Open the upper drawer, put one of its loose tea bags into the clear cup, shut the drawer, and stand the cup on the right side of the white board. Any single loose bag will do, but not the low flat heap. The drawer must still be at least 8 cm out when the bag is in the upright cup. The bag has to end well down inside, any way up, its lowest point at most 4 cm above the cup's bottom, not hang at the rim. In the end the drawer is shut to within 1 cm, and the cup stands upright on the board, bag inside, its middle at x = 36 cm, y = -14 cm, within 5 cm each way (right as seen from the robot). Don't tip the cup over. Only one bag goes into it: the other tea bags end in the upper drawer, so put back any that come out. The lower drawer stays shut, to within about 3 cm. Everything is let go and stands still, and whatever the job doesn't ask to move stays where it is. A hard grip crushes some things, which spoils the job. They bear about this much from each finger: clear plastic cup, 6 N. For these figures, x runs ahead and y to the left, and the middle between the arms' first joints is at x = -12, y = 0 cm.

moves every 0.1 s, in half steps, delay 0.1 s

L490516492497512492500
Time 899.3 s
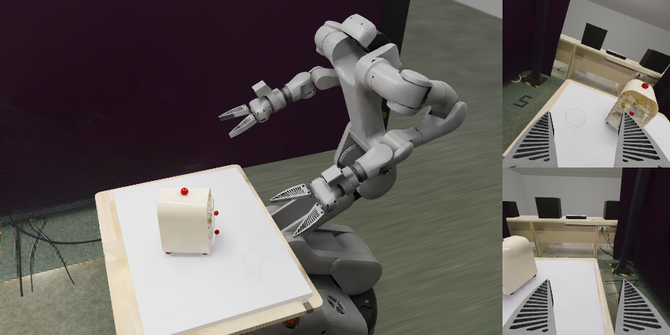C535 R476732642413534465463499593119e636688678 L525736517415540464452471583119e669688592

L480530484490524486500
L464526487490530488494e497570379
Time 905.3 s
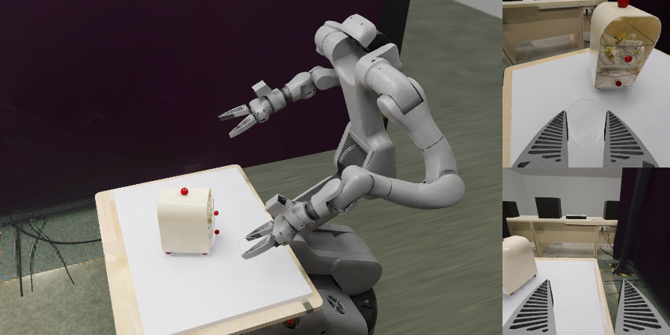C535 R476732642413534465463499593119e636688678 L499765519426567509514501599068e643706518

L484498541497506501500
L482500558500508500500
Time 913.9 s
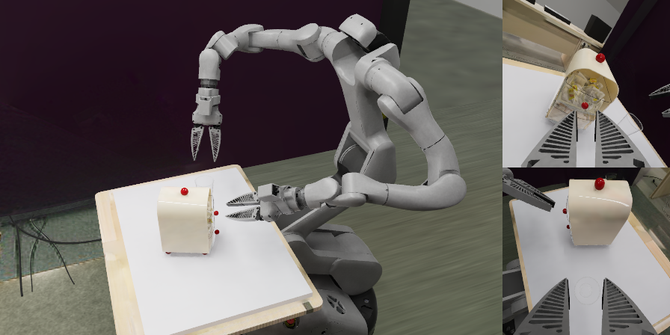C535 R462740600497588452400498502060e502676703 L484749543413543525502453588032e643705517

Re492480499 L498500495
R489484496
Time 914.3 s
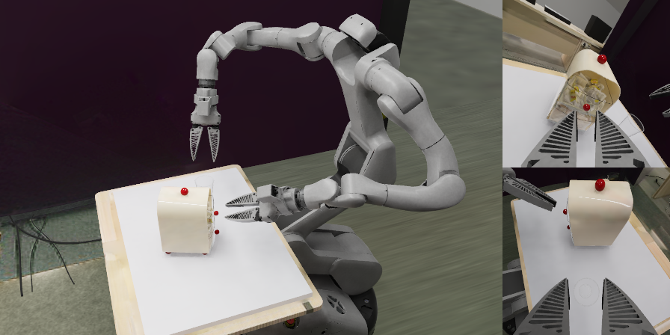C535 R461739600499588452400499501060e501674703 L484749542413543525502453588032e643705516

hold
hold
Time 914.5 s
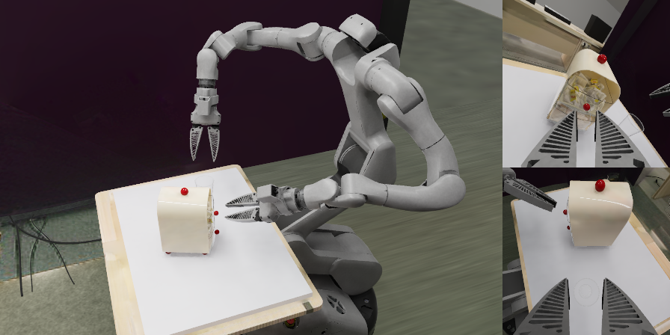C535 R461739600499588452400499501060e501674703 L484749542413543525502453588032e642705516

L486506503
L476510506
L473510503
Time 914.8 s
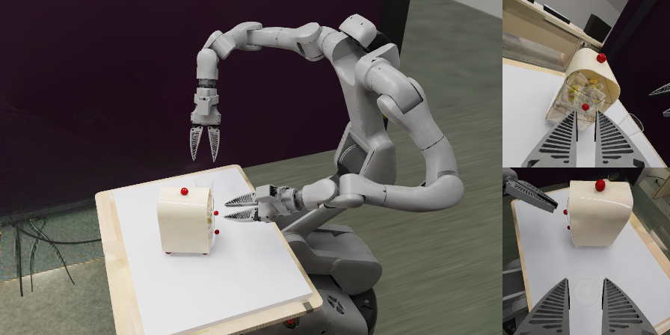C535 R461739600499588452400499501060e501674703 L482750543413543525503453588032e641705516

L477508500
L481508499
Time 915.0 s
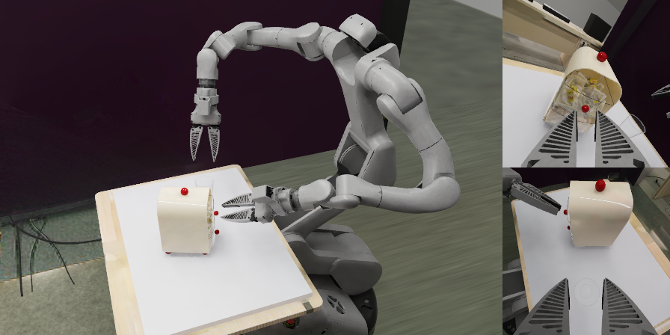C535 R461739600499588452400499501060e501674703 L480751544413543526503453588032e639707516

L485504499
L488502498
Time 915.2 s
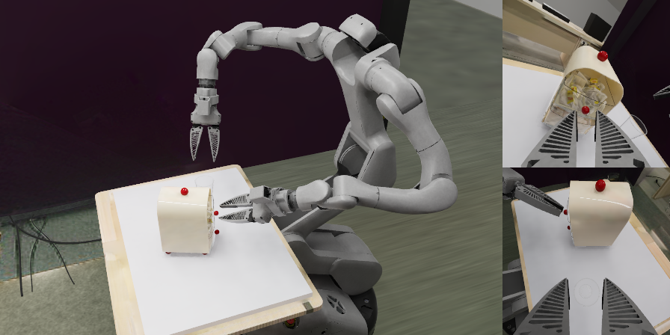C535 R461739600499588452400499501060e501674703 L479752544413543526503453588032e637707515

L488504498
L487506499
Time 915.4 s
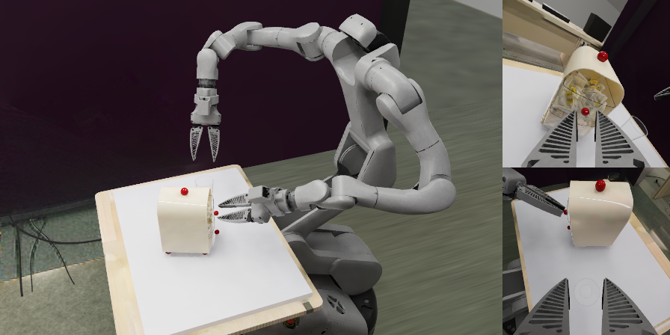C535 R461739600499588452400499501060e501674703 L478752544413543526503453588032e636708515

L487506499
L488504498
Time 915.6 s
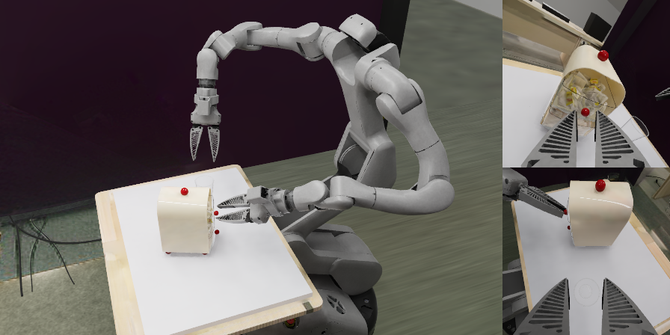C535 R461739600499588452400499501060e501674703 L477753545413543526503453588032e635709515

L493502497500498500477
L495500496500498500477
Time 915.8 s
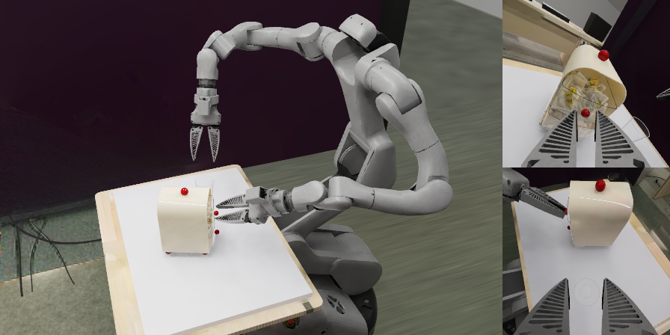C535 R461739600499588452400499501060e501674703 L476753545413543525503453588024e634709515

L498502499500498500494
hold
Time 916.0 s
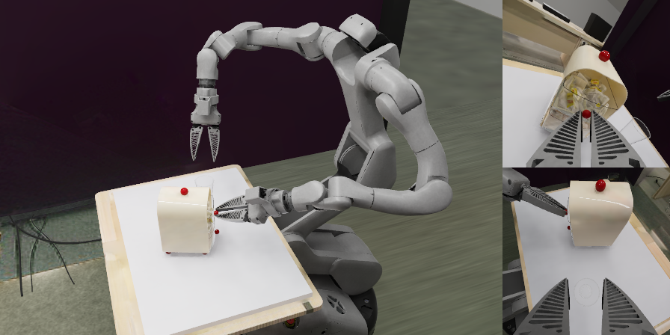C535 R461739600499588452400499501060e501674703 L476753544413543525503453588014e634709515

hold
hold
L499500497500500500505
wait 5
R516500474504502501493 L511500500
R532498450507502503493 L523500500
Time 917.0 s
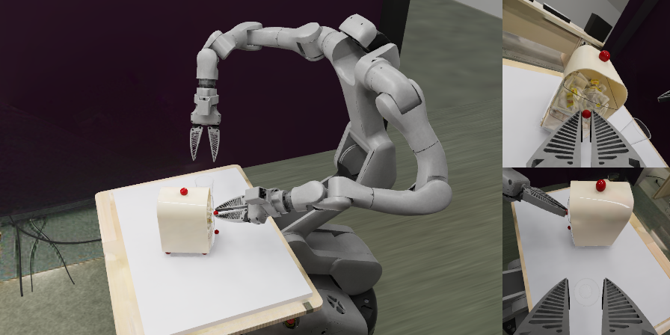C535 R461739599498588453400499501058e500674702 L476753544413543525502453588014e634709516

R541496443508500501500 L528500500
R537494441508500501493 L545502500
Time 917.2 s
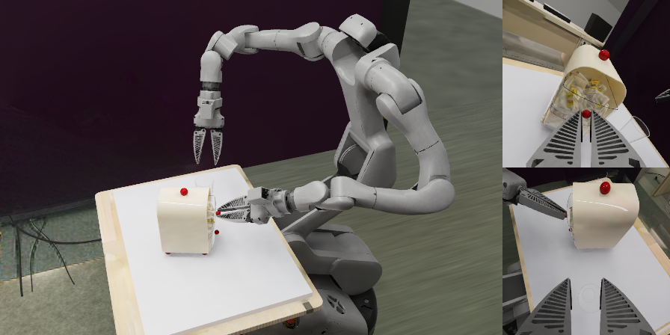C535 R466741594499589455400499502052e497674696 L478753544413543525502453588014e637708516

R519476439508502507493 L560502499
R516474440507502509500e462442436 L562502504
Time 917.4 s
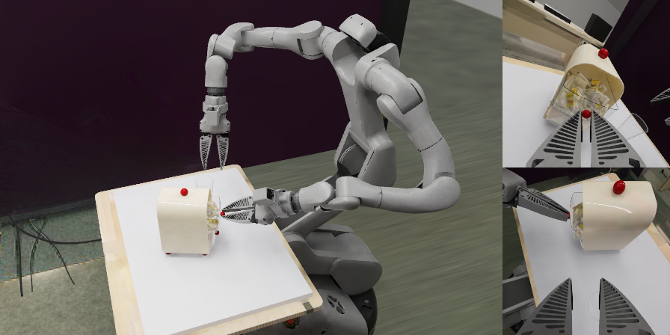C535 R471741589499591459400500503047e492669690 L482753543413543525502453588014e641706517

R518476436505502508493 L564502507
R526480431507500505493 L568502507
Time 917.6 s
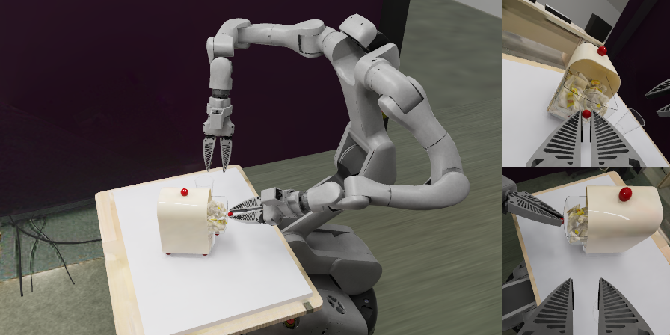C535 R473740583496592461400498504043e489665683 L488753543413543524502453588014e647703518

R535494443507500503500 L564502507
R529492440507500503493e482444429 L566502506
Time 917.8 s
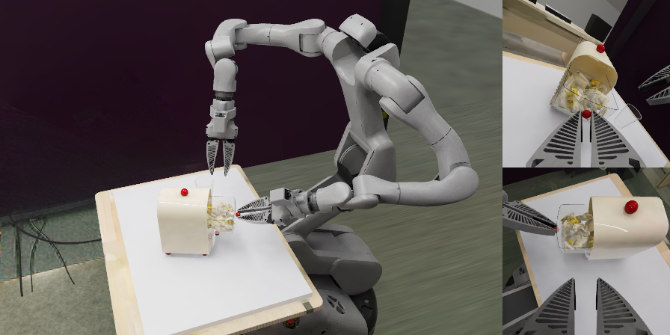C535 R477739577495593464400497505037e486662676 L495753543413543524502454589014e653699520

R528490432507500503493e486430420 L573502506
R516476429506500507500 L566502508
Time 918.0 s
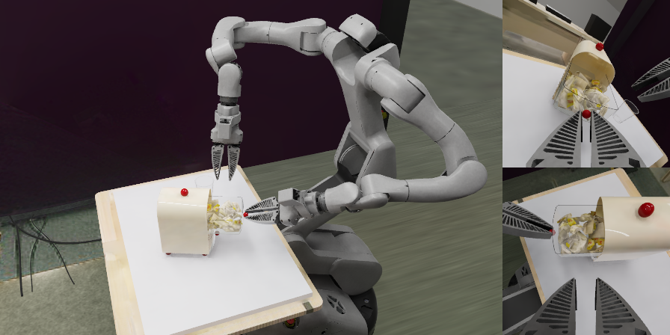C535 R481740572496595468400498506032e485657669 L501753542413543524502454589014e658695522

R512482428506500507500 L536502507
R511490427507500505500 L514502508
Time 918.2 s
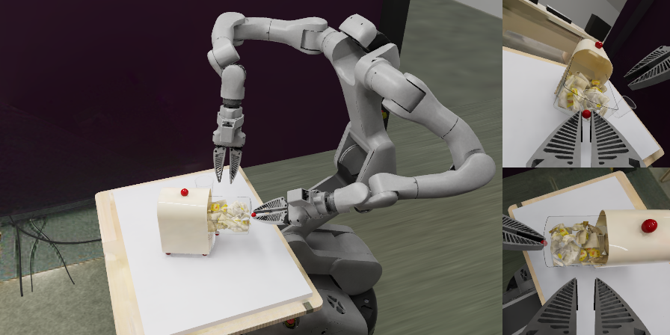C535 R482738566494595470400496506030e484652660 L506753542413543524502454589014e663692524

R510492433506500502500e511448421 L506502507e505504510
R509494460e509450454 L503502508
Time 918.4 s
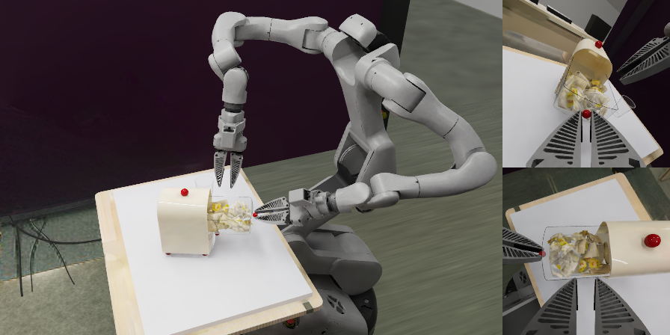C535 R483738559493596473400495507030e485648652 L507753542413543524502454589014e663691525

R500484461501500503492 L502502507
R501492464504500501492 L502502507
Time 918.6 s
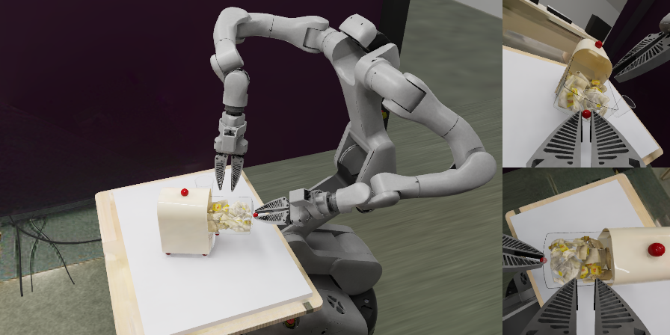C535 R483737555493596473400494507028e486644647 L507753542413543524502453588014e664692526

R506498468 L502502505
R507502477e515466467 L502500505
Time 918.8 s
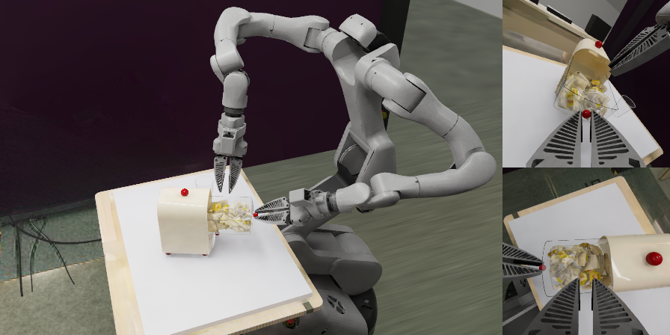C535 R483736552492596474400494508022e487643643 L507753542413543524502453588014e664692526

R503502482504498501500e514460473 L502500505
R495488474
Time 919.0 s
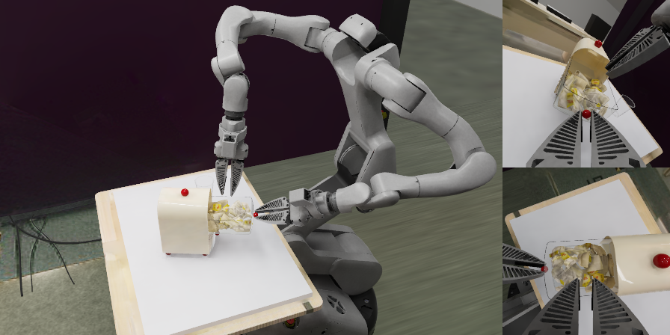C535 R484738550493597476400495508022e488640640 L507753543413543525502453588014e664692526

R500494483
R501500487502500501500
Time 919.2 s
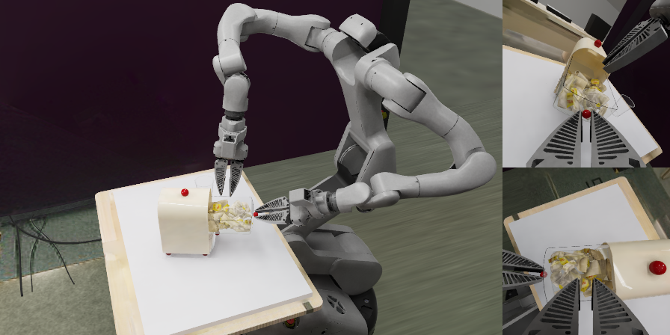C535 R483737548492597476400494507022e489638638 L507753543413543525502453588014e664692526

R500500489e512472479
R503500493e513466482
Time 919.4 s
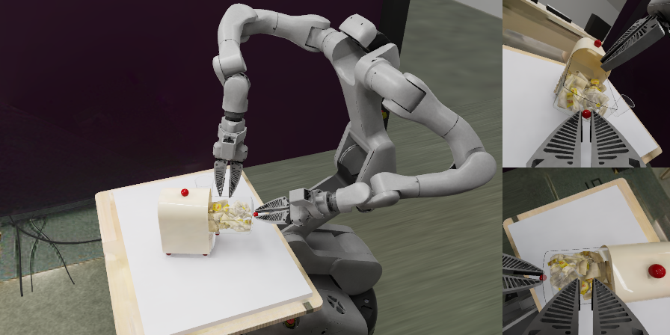C535 R483737547492597476401494508022e490637637 L507753543413543525502453588014e664692526

R501490481501498503500
R502496488
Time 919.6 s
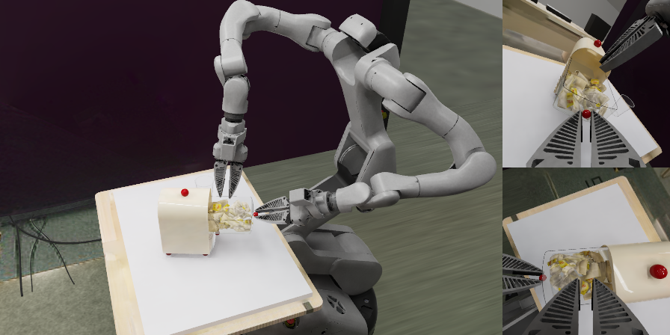C535 R483737546492597477401494508022e491634635 L507753543413543525502453588014e664692526

R504502500
R502502505
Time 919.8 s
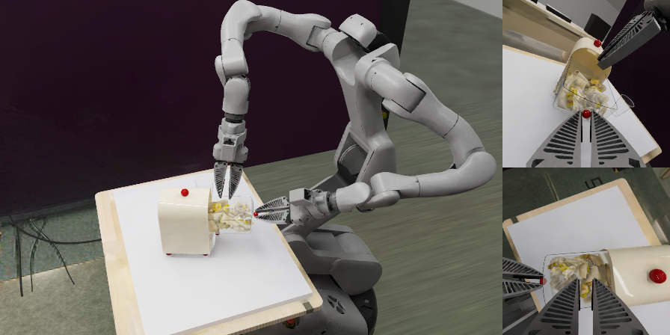C535 R483736545492597477401493508022e492634634 L507753543413543525502453588014e664692526

R502502505
R502502505
R502502505
hold
